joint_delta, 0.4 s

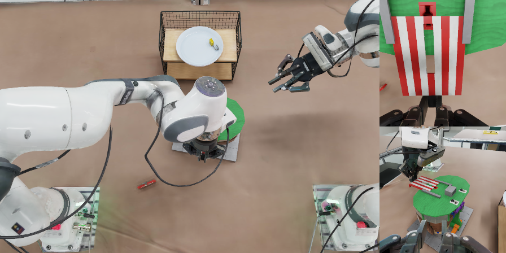R joints 16 -7 -4 -140 61 105 -131, 364 -229 280, -27 82 -50, 95 32 1, 23. L joints -41 11 -29 -120 -11 122 -52, 147 9 187, -26 5 -97, -19 -98 0, 12. Camera -41 28 1065, 32 2 -95, -1 -100 -3

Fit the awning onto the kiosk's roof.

R500500500500500500500501 L500517510523526490503488
